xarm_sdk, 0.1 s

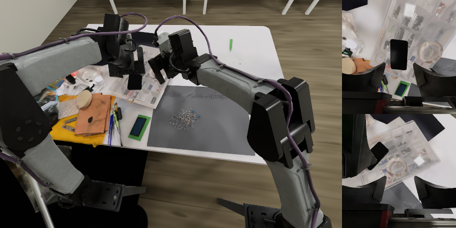R 502 120 106, 55 66 -51, 77 -64 1, 87. L 469 258 110, 56 11 -82, 18 -98 -1, 87. Camera 62 2 564, 45 12 -89, 13 -99 -7
right.set_servo_cartesian([502.1, 120.3, 105.5, 179.1, -59.5, 51.2])
right.set_gripper_position(850)
left.set_servo_cartesian([468.9, 258.3, 110.1, -179.3, -35.0, 10.0])
left.set_gripper_position(850)

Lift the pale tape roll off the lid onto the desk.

right.set_servo_cartesian([504.1, 127.6, 109.6, 180.1, -61.4, 50.9])
left.set_servo_cartesian([468.9, 258.3, 110.2, -179.3, -34.9, 10.0])
